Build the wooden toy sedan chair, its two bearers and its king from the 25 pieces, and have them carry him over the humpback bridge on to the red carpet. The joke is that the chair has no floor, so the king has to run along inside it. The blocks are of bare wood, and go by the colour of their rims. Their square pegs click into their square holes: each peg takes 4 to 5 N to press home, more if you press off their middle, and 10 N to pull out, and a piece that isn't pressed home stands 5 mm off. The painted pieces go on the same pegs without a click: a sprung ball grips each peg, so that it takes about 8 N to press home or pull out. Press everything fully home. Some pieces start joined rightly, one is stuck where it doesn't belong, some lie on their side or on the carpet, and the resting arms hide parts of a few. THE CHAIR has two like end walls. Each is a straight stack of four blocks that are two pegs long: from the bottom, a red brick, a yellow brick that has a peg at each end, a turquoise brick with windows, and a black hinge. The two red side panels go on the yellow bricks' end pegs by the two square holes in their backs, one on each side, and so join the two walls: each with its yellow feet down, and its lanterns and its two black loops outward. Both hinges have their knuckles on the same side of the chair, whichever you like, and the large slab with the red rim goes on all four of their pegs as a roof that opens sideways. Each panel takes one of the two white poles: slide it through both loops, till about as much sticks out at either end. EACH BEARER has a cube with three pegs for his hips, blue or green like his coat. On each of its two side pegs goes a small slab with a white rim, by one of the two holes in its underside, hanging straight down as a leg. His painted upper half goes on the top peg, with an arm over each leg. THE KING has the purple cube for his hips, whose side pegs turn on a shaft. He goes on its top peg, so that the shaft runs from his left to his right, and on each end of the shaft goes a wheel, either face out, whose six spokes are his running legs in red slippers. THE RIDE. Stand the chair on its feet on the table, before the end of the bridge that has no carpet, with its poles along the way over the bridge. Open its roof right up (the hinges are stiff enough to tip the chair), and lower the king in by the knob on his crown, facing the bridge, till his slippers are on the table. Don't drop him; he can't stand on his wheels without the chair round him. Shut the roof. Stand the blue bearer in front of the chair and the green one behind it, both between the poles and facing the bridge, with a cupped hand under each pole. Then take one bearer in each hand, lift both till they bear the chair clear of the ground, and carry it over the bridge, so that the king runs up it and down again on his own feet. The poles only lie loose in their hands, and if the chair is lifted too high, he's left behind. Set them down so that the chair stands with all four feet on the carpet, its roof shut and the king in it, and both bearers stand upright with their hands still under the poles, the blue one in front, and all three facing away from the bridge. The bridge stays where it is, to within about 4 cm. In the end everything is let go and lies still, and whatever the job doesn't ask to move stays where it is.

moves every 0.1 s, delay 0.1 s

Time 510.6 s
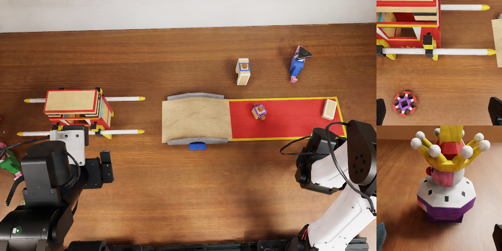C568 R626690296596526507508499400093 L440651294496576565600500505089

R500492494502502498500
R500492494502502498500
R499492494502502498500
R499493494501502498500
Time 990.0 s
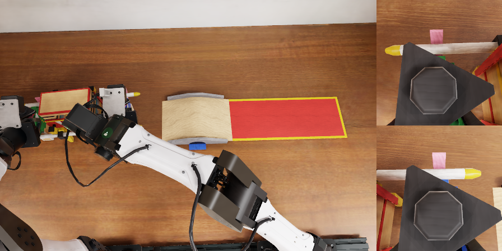C568 R454672331494571570600499510030 L390673323496571570600497508030

R501493502 L496488502502500503490
R501493502 L496489502502500502490
R501493502 L496491502
R501493502 L496491502
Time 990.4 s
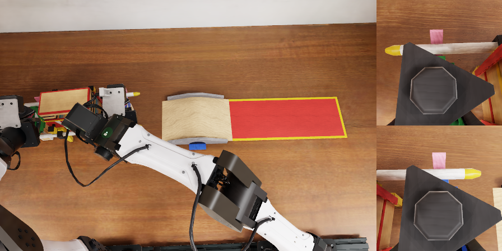C568 R454671331494571570600500510030 L389673323496571570600497508030

R502494502 L496491503
R502494502 L497490503
R502494501 L496490503
R502494501 L496491503
R502494501 L496490503
R502494502 L496490503
R502494501 L497490503
R502494501 L497490503
R502494502 L496490503
R502494501 L496490503
R502494502 L497490503
R502495502 L497490503
R502495502 L496490503
R501495501 L497490503
R501496501 L496489503
R502496502 L496489503
R502496502 L496489503
R502496501 L497489503502500502490
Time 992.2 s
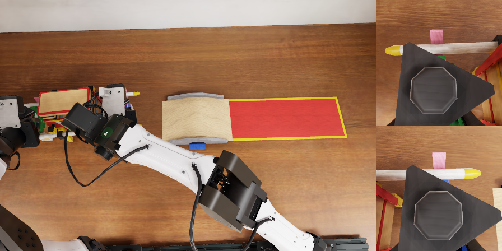C568 R454671331493571570600500510030 L389673322496572570600497509030

R502496501 L496489503502500502490
R502496502 L497490503502500502490
R502496501 L497492503
R502496501 L497493502
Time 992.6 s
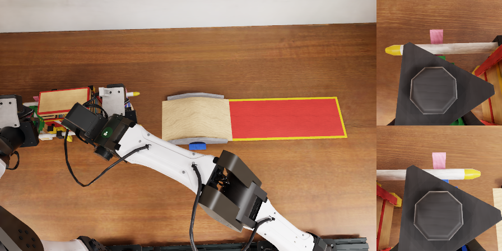C568 R454671331493571570600500510030 L389672323496571570600498509030

R502496502 L497493502
R502496502 L497493503
R502496501 L497492503
R502496501 L497492503
R502496502 L497493502
R502496502 L497493502
R502496502 L498493502
R502496501 L498493502
R502496501 L497493502
R502496501 L497493502
R502496501 L498493502
R502496501 L497493502
R502497501 L497493502
R502497501 L498493502
R502497501 L498493502
R502497500 L498493502
R502497500 L498494502
R502497500 L498494502
R502497500 L498494502
R502497500 L498494502
R502497500 L498495502
R502498500 L498495502
R502498500 L498495502
R502498500 L498495502
R502498500 L498495502
R502498500 L498496502
R502499499 L499497501
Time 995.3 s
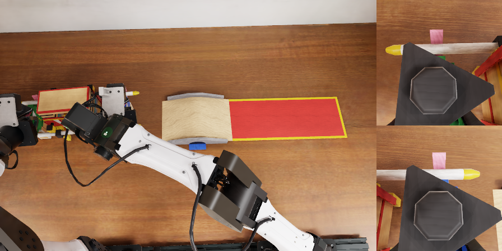C568 R454670331493570571600500509030 L389671323495571571600498509030

hold
R502501499
R501501500
R501502500
R501501500
R502501500 L501500500
R502501500
R503501499 L502500500
R503501499
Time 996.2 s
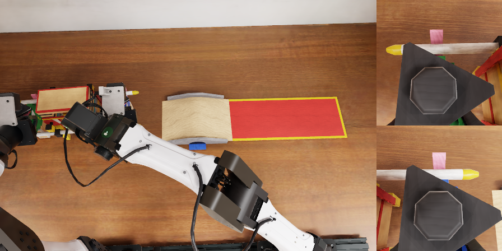C568 R454670331493570571600500509030 L389670323495570571600499509030

R503501499 L503501500
R503501499 L503501500
R503501499 L504502500
R503502499 L504502500
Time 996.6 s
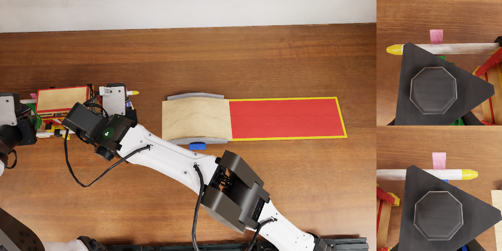C568 R454670331493570571600501509030 L389669323494570571600499509030

R502502499 L505503500
R503502499 L505503500
R503502499 L506503500
R504502499 L506503500
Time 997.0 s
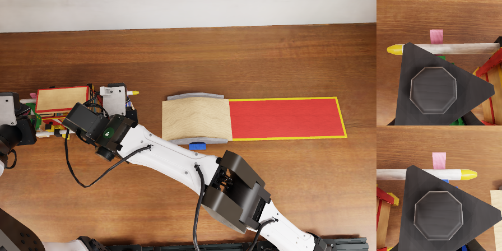C568 R455669331493570571600501509030 L389669323494570572600500509030

R503502499 L506504500
R504502499 L506504500
R504503500 L507505499
R504503500 L507505499
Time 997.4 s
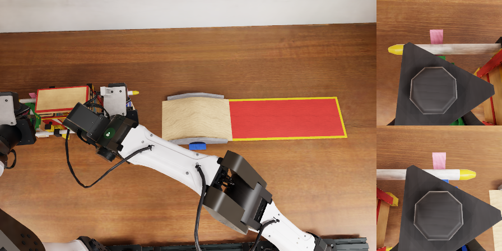C568 R455669330493570571600501509030 L388668323494569572600500509030

R503503500 L507505499
R504503500 L508506499
R504503500 L509506499
R504503500 L509506499
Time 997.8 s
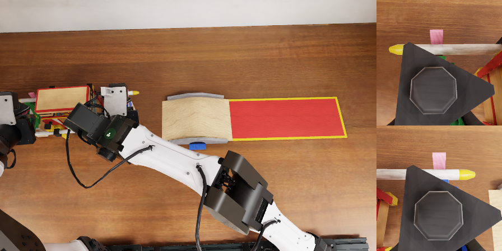C568 R455669330493569572600501509030 L388668323493569572600500509030

R504503501 L509507499
R504504501 L509508499
R505505501 L510509499
R505505501 L510508499
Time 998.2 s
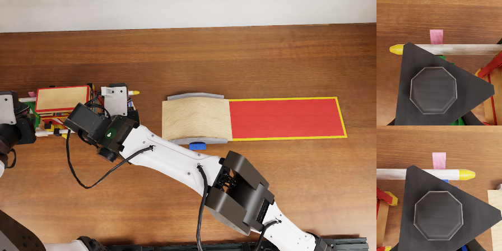C568 R456668330493569572600501509030 L389667323493569572600501510030

R505504501 L510508498
R505504501 L510508498
R505504502 L511509498
R505504502 L511510498498501498490
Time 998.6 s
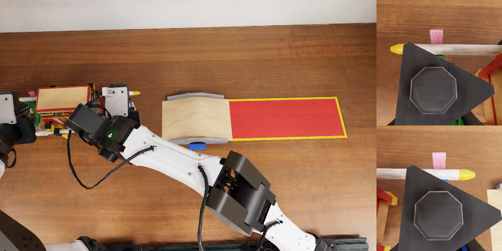C568 R456668330493569572600501509030 L389667324492569572600501510030

R505505502 L512510498498501498490
R506505502 L512511498498501497490
R506505502 L512511497498501497490
R506505502 L512511497498501497490
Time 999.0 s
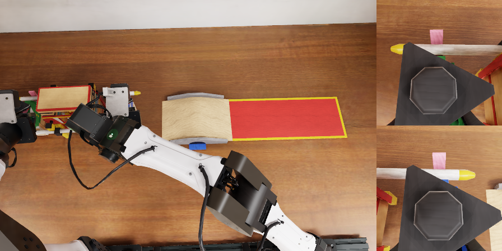C568 R457668330493569572600501509030 L389667324492569572600501510030

R506505502 L513511497498501497490
R507505502 L514512497498501497490
R507505503 L514512497498501497490
R507506502 L514513496498501497490
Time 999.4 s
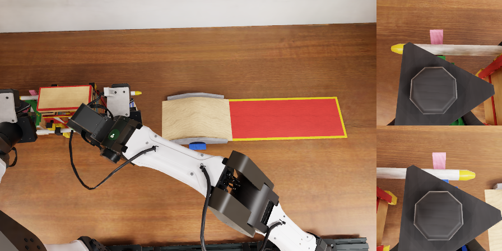C568 R457668330493569572600501509030 L390666324492569572600501510030

R507506502 L514514496498501497490
R508506502 L515514496497501497490
R508506503498500499490 L515514497497501498490
R508506503 L515513497498501498490
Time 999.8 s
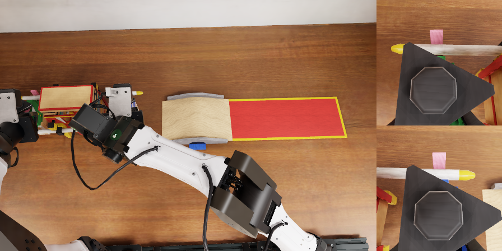C568 R458668330493569572600501509030 L391666324493569572600501509030

R509506502 L516514496498501497490
R509506502 L516514496498501497490
R510506503 L517514497498501497490
R510506503 L517514497498501497490
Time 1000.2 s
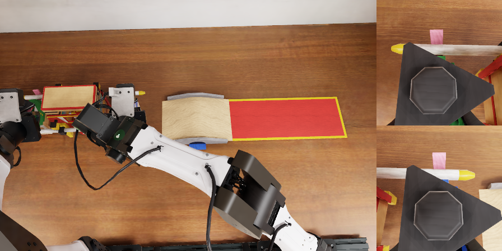C568 R460668330493569572600501508030 L392666325493569572600501509030

R511506503 L518514497497501497490
R511506503 L519514497497501497490
R512506503498500499490 L519514497497501498490
R512507502 L520515496497501498490
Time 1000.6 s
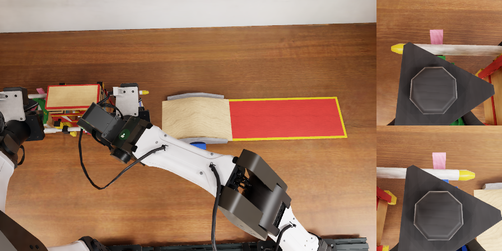C568 R463668330493569572600501508030 L395666325493569573600501508030

R512507502 L520516496497501498490
R513507503 L520516497498501497490
R513506503 L520516497497501497490
R512506503497500499490 L520515497497501497490
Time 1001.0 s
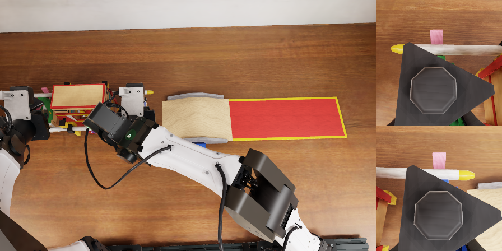C568 R466668331494568573600501507030 L398666326493568573600501508030

R512507502497500499490 L519515496497501497490
R509508502 L517515495497500497490
R509508501 L516516496497500497490
R509508502 L516515496497500498490
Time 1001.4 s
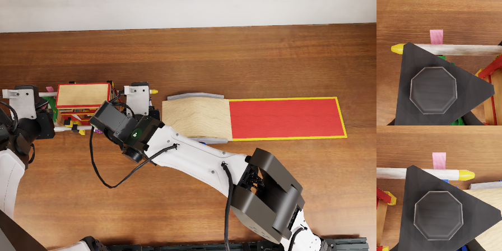C568 R469668331495568573600501506030 L401666327494568573600501507030

R508508502 L516515496497501498490
R506508501497499499490 L513516495497501498490
R503508501 L511515495497501498490
R502508501 L510516494497501498490
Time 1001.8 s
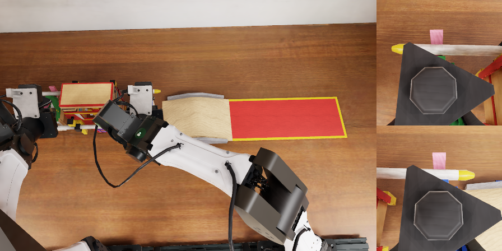C568 R471668331495568573600501506030 L403666327494568573600501507030

R502508501 L510516494497501498490
R502508501 L510516494497501498490
R502508501 L510516494497501498490
R502507501 L510515495497501498490
R501507500 L509513496498501498490
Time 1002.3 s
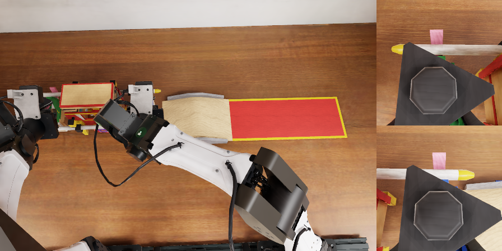C568 R471668332495569572600501506030 L403667327494569572600501507030

R499505498 L506508498
R499504498 L505507498
R498504498 L505506498
R498504498 L505506498
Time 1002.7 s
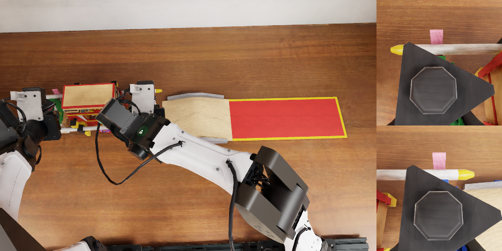C568 R472669332495569572600500506030 L404668326495569572600500507030

R498504498 L505506498
R498504498 L504506498
R498504498 L504506498
R498504498 L504506498
R498504498 L504506498
R498504498 L505506498
R498503498 L504505499
R498503498 L504503499
R498503499 L504502500
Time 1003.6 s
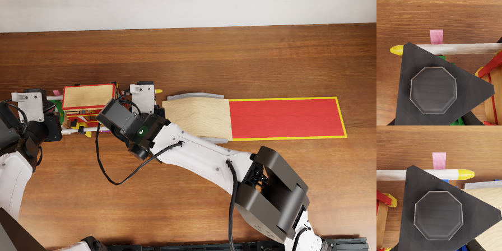C568 R472669332495570572600500507030 L404669326495570571600500507030

R498503499 L504502500
R498502498 L503502500
R498502499 L504502500
R498502499 L504502500
R498502499 L504502500
R498502499 L504502500
R498502499 L504502500
R498502499 L503502500
R498502498 L503502500
R498502499 L502501500
R499502499 L502501501
R499502499 L502501501
R499502499 L502501501
R499502499 L502501501
R499502499 L502501501
R499502499 L502501501
R499502499
R499502499
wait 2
R503502500 L504501501
R507502501 L508501501
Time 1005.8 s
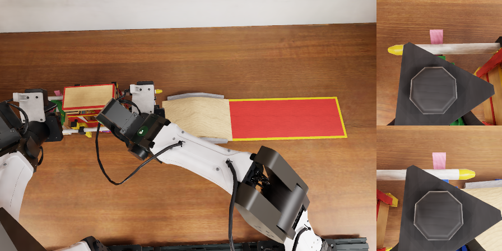C568 R472669332495570571600501507030 L405669326495570571600500507030

R509501501500501500490 L510501502
R511496502 L509500501
R511491503 L508497502
R512487503 L507496502500500501490
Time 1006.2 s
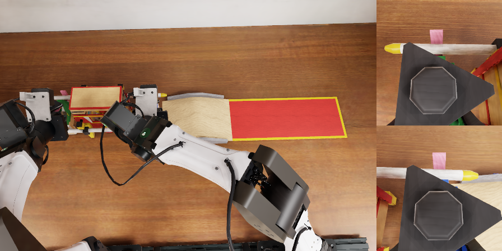C568 R474673331496571570600499506030 L409670327497571571600499505030

R511484503502501502490 L507495502
R511483503502501502490 L506493501
R511484504503501502490 L507493501
R512485504502501502490 L507493501
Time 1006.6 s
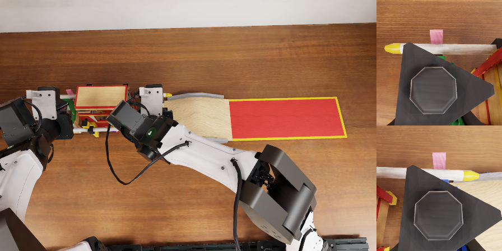C568 R478672331497571570600499505030 L412670328498571571600499504030

R512485503 L507494501
R512485503 L507494500
R511485503 L506493500501499501490
R511485503 L506493500
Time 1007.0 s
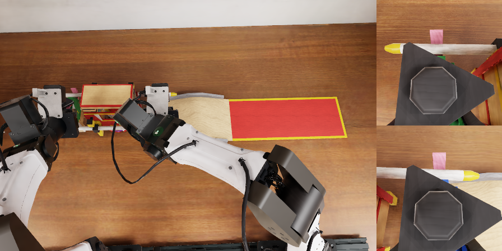C568 R481672332497571570600499505030 L416670328499571571600499503030

R511485503 L506493501
R512485503502501501490 L507493501
R512485504 L506492500
R512485503503501501490 L506492500
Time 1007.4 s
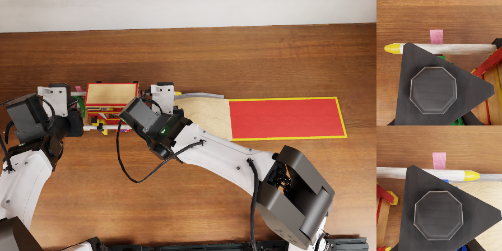C568 R484671332498572570600499504030 L419669329499570571600499503030

R512486503 L506493499
R512486503 L506494499
R512485503 L505494499499498501490
R512485503 L505494499
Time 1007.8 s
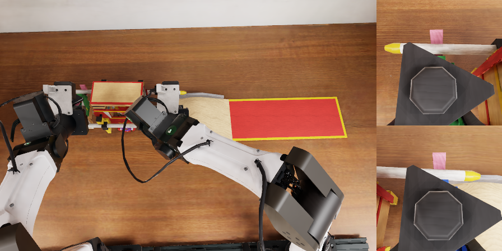C568 R488670332498571570600499504030 L423668330500570571600498502030

R512486503 L505492499
R512487503 L505490501
R512487503 L504490501501498502490
R512487503 L504491500501498502490
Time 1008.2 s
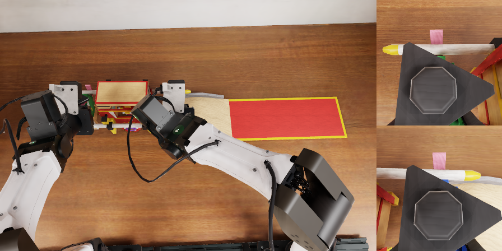C568 R491669332498571570600499503030 L426667330501571570600498501030

R512487503 L504492500501497502490
R512487503 L504491500501497502490
R512488502 L503493499501497502490
R511490502 L503494499501497502490
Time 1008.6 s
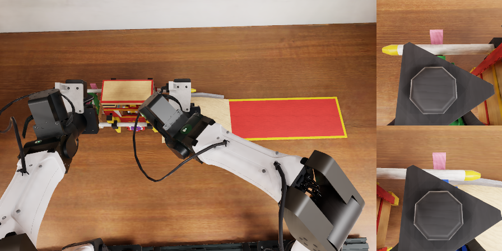C568 R495668333498571571600499503030 L430666330501571571600498500030

R512490502 L503495499500497502490
R512491502 L504495499500497502490
R512490502 L504494499500497502490
R512491502 L503494499501496502490
